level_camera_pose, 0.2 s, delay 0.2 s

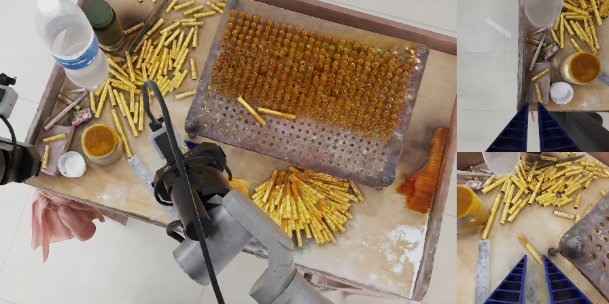R -85 970 217, -31 72 62, 85 -9 53, 25. L -328 899 195, 10 93 36, 97 0 -25, 15. Camera 996, 0 98 21, 100 0 0
R479743304469572562585491553025 L418725299510593536597500475015

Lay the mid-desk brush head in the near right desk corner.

R478744305469572562585491553024 L418725299510593536597500475014
